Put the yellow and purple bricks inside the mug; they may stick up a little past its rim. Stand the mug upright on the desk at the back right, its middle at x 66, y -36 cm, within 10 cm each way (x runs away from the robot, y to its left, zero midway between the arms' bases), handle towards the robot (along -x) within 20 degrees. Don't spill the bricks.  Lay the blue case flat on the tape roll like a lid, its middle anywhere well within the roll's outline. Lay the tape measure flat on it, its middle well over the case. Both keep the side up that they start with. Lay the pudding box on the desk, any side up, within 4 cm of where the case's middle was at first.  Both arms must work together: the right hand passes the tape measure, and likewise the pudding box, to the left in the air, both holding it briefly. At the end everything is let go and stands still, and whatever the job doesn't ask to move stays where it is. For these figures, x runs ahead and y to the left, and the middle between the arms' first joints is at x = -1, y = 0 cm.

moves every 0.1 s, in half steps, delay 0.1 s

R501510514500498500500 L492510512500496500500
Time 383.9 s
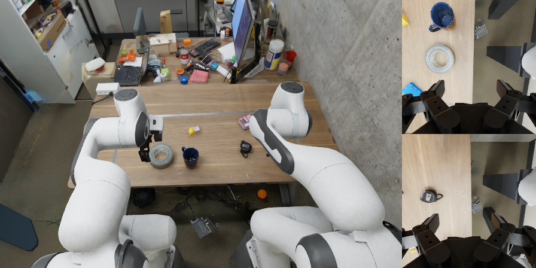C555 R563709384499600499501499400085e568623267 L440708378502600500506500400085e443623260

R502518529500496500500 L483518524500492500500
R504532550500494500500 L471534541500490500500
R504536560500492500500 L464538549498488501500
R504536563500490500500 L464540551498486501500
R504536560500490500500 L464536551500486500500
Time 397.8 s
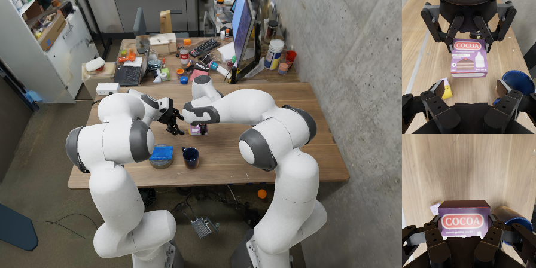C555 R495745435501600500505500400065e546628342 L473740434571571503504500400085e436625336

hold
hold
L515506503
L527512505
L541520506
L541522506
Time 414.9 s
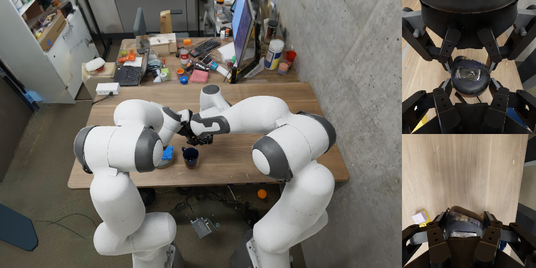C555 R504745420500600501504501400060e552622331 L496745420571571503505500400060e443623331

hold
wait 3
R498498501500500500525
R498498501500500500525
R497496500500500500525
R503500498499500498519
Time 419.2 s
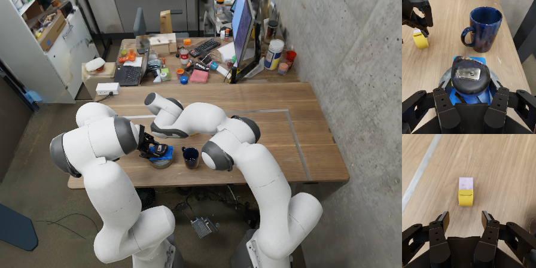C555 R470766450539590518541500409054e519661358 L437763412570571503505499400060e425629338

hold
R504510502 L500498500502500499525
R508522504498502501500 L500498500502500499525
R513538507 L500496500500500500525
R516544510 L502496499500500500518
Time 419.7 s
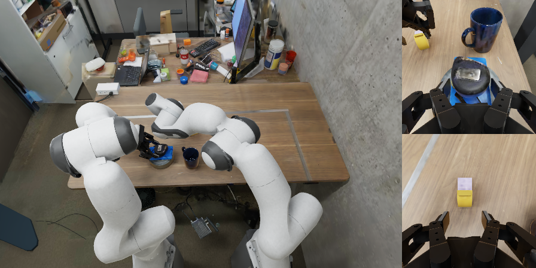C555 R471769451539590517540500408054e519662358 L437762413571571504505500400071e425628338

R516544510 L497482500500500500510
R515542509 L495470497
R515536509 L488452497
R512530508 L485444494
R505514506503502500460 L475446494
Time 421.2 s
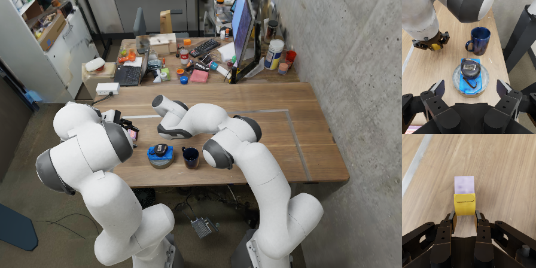C555 R475772452536592516539500408029e522661360 L418735412571570504505501400085e425622325

R512450467486502534490 L502504499
R513460464484502538490
R513460464486502537490
R509462463486502537490
R509462463486500537490
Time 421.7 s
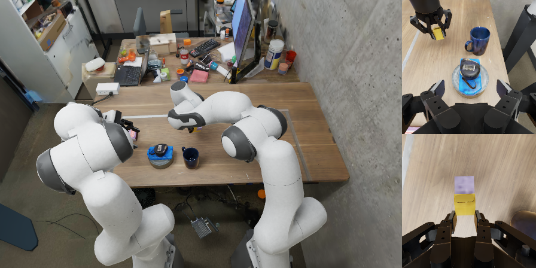C555 R478759445507600503536501407029e537644357 L418735412571570504505500400085e425622325

R510462464487500538490
R508462465487502538490
R508464465487502538490
R507464464486502537490
R508462465487502538490
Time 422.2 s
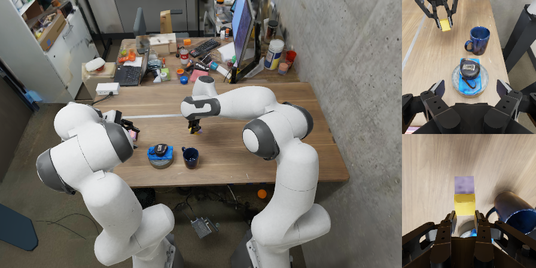C555 R480750436474596491534501406029e551634352 L418735412571570504505500400085e425622325

R510462464487502538490
R510462464487502538490
R508464465487500538490
R504478479493500523490
R505482483495500519490
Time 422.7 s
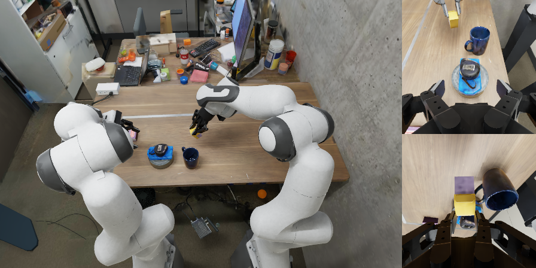C555 R483741428445581482532500405029e561629347 L418735411571570504505500400085e425622325

R499480480493502521490
R505476478491502525490
R510486490498500514490
R500490490499500511490
R496490488496500511490
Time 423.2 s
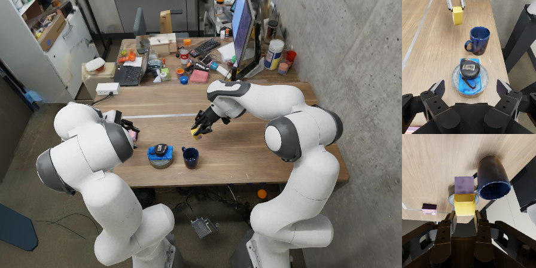C555 R484737424433571479531500405029e564628345 L418735411571570504505500400085e425622325

R504488486496500514490
R508488491497502512490
R501488489497502512490
R500488487497500512490
R502490493498500507490
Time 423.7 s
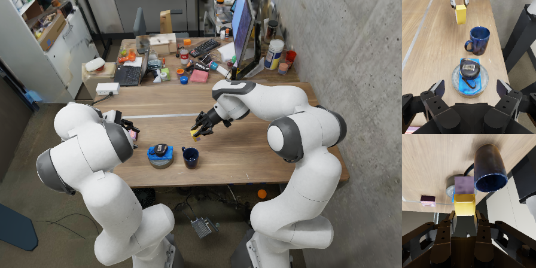C555 R484734421425562477530500405029e566627344 L418735411571570504505500400085e425622325

R503496500
hold
hold
hold
hold
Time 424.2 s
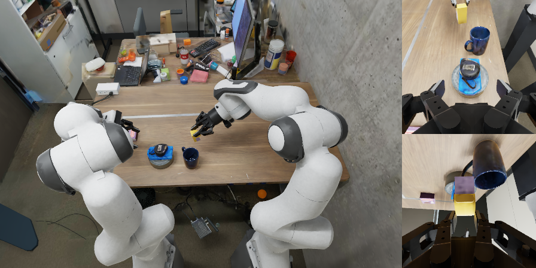C555 R484733421424561477530500404029e566626344 L418735411571570504505500400085e425622325

hold
R495500484
R490502467
R479502445
R476504437
R475510436
R478514441
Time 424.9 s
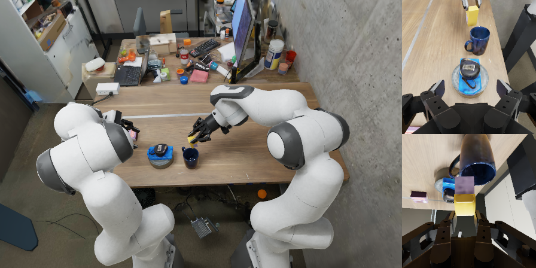C555 R481734410424561476530500405029e564624338 L418735411571570504505500400085e425622325

R488528466
R494538487
R498552501
R498556501
R497562502
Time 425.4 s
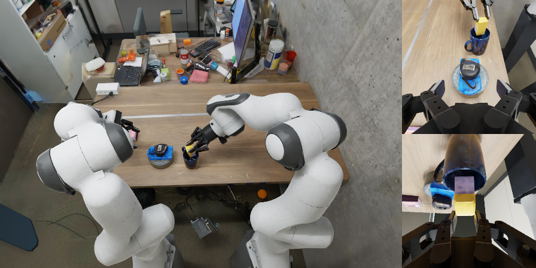C555 R479742403424561476530500405029e562624338 L418735411571570504505500400085e425622325

R497564502
R497552502
R498534504
R498510504
R497506502
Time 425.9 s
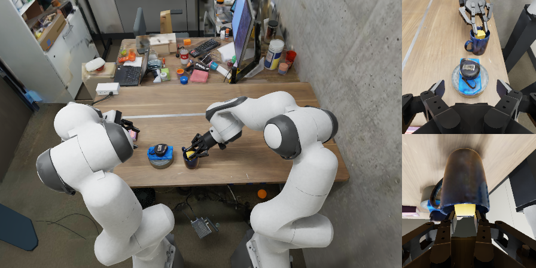C555 R479755403424561476530500404029e564630349 L418735411571570504505500400085e425622325

R497506500501500502514
R498504501501500502509
R498498501500500500509
hold
R500480500502500493500
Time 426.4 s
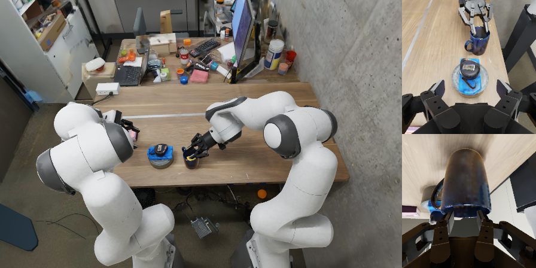C555 R478756404424561477530500404039e563630348 L418735411571570504505500400085e425622325

R500464497504500489500
R502456493507500474500
R503464488510500464500
R504482486512500460500
R507492487511500463500
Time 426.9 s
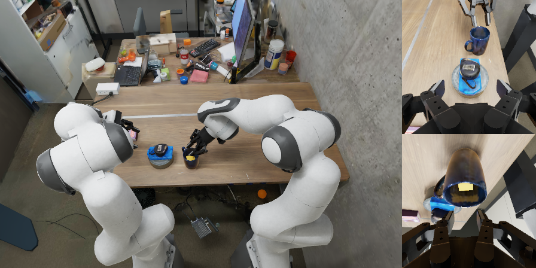C555 R479748403435574480530501405038e559624338 L418735411571570504505500400085e425622325

R513504487511500463500
R511506488510500461500
R510504484512500460500
R512504486512500460500
R512504486513500464500
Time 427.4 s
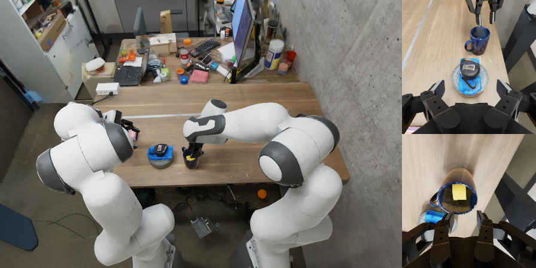C555 R481748399467594490530500405038e554620327 L418735411571570504505500400085e425622325

R510504487511500469500
R508504491507502477500
R509504493507502477500
R509502493507500474500
R505502491507500474500
